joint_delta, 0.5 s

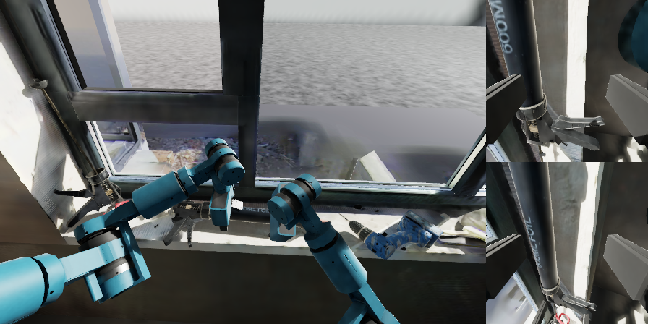R joints 137 -115 56 80 -1 -107 -44, 540 -99 120, 42 13 -90, -91 10 -41, 72. L joints -140 -109 149 -68 -26 102 32, 563 51 121, 17 -2 -98, -98 10 -18, 72. Torso joints 173. Base. Camera 56 0 708, 81 -1 -59, 0 -100 1

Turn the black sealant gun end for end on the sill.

B524492500
